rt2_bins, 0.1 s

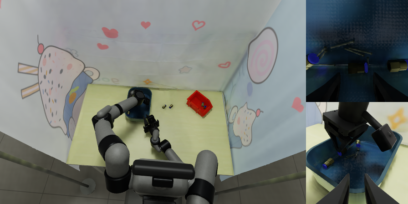R 412 104 76, 82 54 -18, 55 -84 0, 20. L 518 219 39, 0 34 -94, -100 2 0, 44. Camera -100 34 1182, 49 2 -87, 8 -100 2

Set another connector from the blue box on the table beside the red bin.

0 128 128 128 128 128 128 197 128 129 125 128 128 128 129
